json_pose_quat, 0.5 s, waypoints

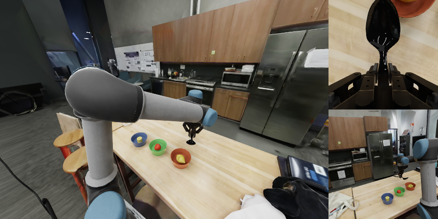R 547 -117 92, 0 0 -100, -20 98 0, 18. Camera -36 -260 576, 77 46 -44, 50 -87 -5
{"arm": {"position": [0.547, -0.117, 0.092], "rotation": [0.001, -0.100, 0.995, 0.001], "gripper": 0.018}}

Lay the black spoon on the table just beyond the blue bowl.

{"arm": {"position": [0.563, 0.056, 0.094], "rotation": [-0.001, -0.329, 0.944, -0.001], "gripper": 0.000}}
